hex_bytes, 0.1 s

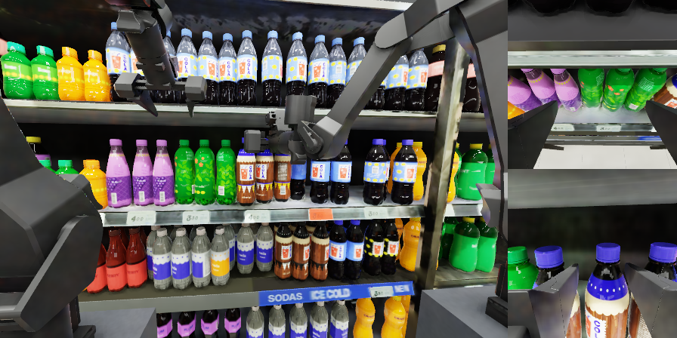R 43 -23 572, -30 -6 95, 95 1 30, 45. L -212 -93 470, -7 64 77, 100 0 9, 86. Camera 194, 0 11 99, 100 -1 0

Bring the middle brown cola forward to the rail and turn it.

8007F87FD800800800768800800800800800800000
